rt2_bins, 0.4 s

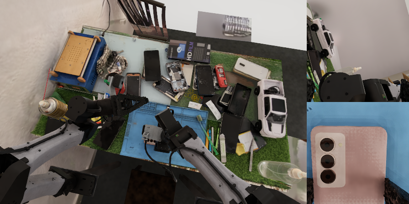R 245 -15 11, 0 33 -94, 100 2 0, 74. L 330 60 234, 33 -94 11, -33 -1 95, 91. Camera 183 -2 746, 28 5 -96, 19 -98 0

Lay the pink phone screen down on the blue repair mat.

0 128 128 137 128 128 126 1 128 128 128 128 128 128 5
